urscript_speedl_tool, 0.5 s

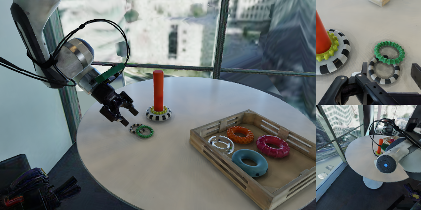R -97 413 659, 73 63 -28, -37 1 -93, 71. Camera 458, 0 48 88, 100 0 0

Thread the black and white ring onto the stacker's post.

speedl(in_tool([-0.006, 0.001, 0.012, -0.01, 0.00, -0.01]), a=5)
rq_move(49)
